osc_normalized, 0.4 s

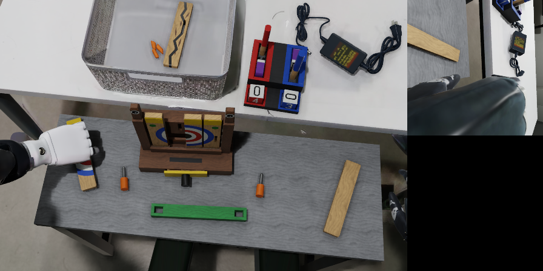R 398 -300 43, 74 38 -55, 62 -7 78, 45, tips -29 80 169, -31 143 178, -32 98 117, -51 101 113, -69 103 108. L 445 344 -65, 29 12 -95, 37 -93 0, 32, tips -12 95 169, -14 146 179, 0 104 118, 20 108 119, 38 109 119. Camera 150 50 875, 36 3 -93, 8 -100 0

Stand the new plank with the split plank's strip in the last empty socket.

[0.000, 0.007, -0.009, 0.000, 0.007, -0.001, -0.08, 0.000, 0.000, 0.000, 0.000, 0.000, 0.000, 0.000, 0.000, 0.000, 0.000, 0.000, 0.000, 0.000, 0.000, 0.000, -0.059, -0.155, 0.149, -0.225, 0.062, 0.130, 1.00, 0.000, 0.000, 0.000, 0.000, 0.000, 0.000, 0.000, 0.000, 0.000, 0.000, 0.000, 0.000, 0.000, 0.000, 0.000]
